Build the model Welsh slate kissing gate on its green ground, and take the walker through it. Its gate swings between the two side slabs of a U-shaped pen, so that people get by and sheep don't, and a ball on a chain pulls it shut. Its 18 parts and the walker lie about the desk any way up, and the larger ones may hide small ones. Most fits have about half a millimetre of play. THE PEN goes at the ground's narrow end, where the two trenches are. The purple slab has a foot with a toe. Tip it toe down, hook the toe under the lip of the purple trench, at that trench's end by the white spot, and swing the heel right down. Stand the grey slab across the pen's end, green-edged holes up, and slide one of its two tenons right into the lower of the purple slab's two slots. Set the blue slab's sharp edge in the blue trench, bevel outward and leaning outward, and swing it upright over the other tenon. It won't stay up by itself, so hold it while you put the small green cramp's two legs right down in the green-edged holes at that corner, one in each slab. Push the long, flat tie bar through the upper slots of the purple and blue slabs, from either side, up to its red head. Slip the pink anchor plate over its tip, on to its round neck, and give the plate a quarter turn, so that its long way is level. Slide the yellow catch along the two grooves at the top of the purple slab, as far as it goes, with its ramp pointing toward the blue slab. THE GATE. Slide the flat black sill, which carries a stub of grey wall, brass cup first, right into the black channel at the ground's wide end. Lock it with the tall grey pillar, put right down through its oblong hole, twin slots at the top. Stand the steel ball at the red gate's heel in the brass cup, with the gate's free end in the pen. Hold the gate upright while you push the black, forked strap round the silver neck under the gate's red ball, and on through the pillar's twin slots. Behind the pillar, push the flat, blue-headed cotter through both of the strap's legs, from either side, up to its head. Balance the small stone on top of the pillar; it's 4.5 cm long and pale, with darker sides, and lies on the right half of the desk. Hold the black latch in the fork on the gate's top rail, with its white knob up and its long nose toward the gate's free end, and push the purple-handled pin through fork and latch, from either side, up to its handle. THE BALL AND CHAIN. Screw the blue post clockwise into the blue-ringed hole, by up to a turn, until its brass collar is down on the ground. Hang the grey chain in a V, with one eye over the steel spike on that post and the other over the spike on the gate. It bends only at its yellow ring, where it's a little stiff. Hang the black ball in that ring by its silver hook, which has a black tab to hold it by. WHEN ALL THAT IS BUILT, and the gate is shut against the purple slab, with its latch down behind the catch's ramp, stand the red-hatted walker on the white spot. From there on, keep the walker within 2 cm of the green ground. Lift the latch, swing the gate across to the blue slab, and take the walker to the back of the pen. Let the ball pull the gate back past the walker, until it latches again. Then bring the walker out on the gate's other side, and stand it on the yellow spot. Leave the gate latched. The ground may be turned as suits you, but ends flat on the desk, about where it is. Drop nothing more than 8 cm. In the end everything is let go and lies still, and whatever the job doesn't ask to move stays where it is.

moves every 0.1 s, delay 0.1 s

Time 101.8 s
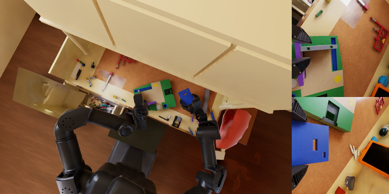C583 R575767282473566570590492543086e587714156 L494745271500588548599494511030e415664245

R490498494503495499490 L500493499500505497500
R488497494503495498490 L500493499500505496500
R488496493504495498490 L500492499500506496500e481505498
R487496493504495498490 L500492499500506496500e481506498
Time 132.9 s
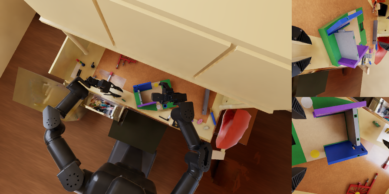C583 R524749288466590527502472596094e567701188 L456767287578554470468494405026e378701233

L495501498502504503500
L496501498502504502500
L495502497503506503500
L495501498503506503500
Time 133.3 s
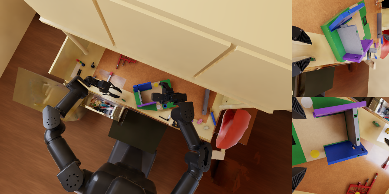C583 R524749288466590527502472596094e567701188 L454768285573559467461496408026e378700234

L496500498503505503500
L495501498502505503500
L496501498501504502500
L497502499502504502500
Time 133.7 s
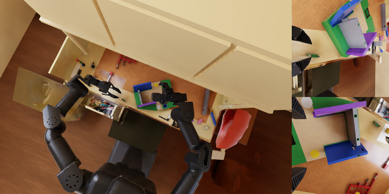C583 R524749288466590527502472596094e567701188 L452768285568563463454498411026e379700235

L497502498503506502500
L498502498503506503500
L498502498503505503500
L498501498502505502500
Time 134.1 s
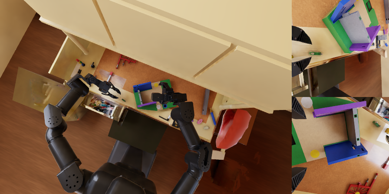C583 R524749288466590527502472596094e567701188 L451769284563567461448500415026e381700236

L500502498501504502500
L500503499
L500503498501502501500e499504498
L500503498
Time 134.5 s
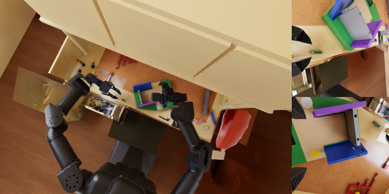C583 R524749288466590527502472596094e567701188 L451770283560569460444500417026e382700236

L502503497501501501500
L501504497501502501500
L500501498
hold
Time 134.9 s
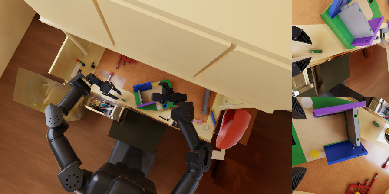C583 R524749288466590527502472596094e567701188 L452771283558571459442501419026e382701236

hold
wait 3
L502505497
L505508495
L505509494
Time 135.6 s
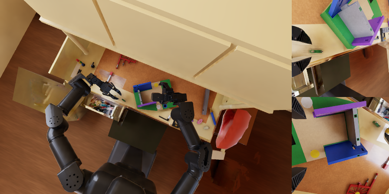C583 R524749288466590527502472596094e567701188 L452772282558571459442501419026e382701236

L505507495
L505506495
L504505496
L503505496
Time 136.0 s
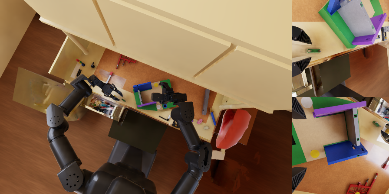C583 R524749288466590527502472596094e567701188 L454774280558571459442501419026e382702236

L504505497
L504505497
L503505497
L503504497
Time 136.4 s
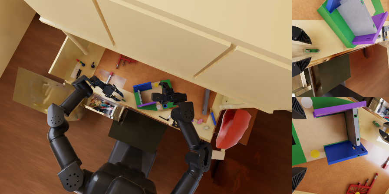C583 R524749288466590527502472596094e567701188 L455776279558571459442501419026e382702236

L503504497
L503503497
L502503498
L502503498
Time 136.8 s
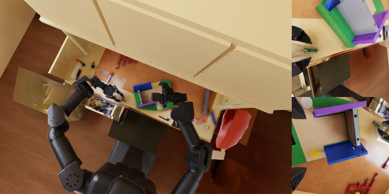C583 R524749288466590527502472596094e567701188 L456777278558571459441501419026e382703236

L502503498
L502503498
L502503498
L503503498
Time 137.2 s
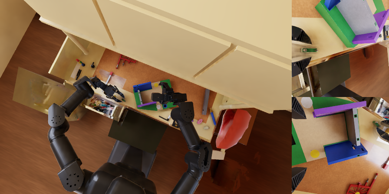C583 R524749288466590527502472596094e567701188 L457778278558571459442501419026e383703236

L503503498
L503503498
L502503498
L502503499
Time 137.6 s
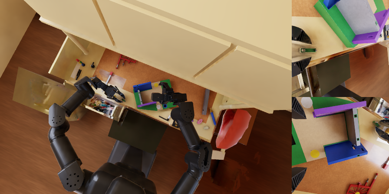C583 R524749288466590527502472596094e567701188 L457779277558571459442501419026e383703236

L501502499499499500473
L501501500499499500473
L500501500500500500482
L500501500500500500492
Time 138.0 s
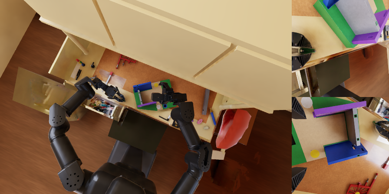C583 R524749288466590527502472596094e567701188 L458779277558570459442501419008e383703236

L500501500500500500492
L500501500500500500492
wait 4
L500494499
L500488499
L500489501
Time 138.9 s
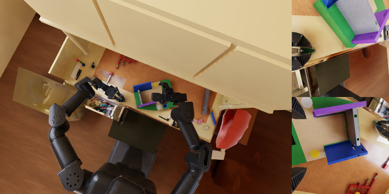C583 R524749288466590527502472596094e567701188 L458779276558570459442500419008e383703236

L501487502
L501484501
L501480502
L501484502
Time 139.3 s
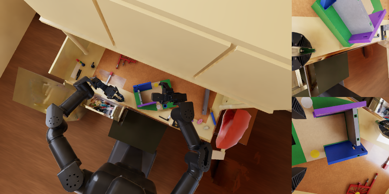C583 R524749288466590527502472596094e567701188 L458775276558570459442500419008e381701235

L501484502
L501483502
L502486503
L502492502
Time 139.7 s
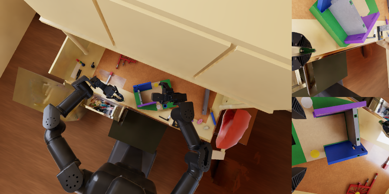C583 R524749288466590527502472596094e567701188 L458770276558570459442500419009e379699235

L501496501
L500496501
L500496501
L501496501
L501497501
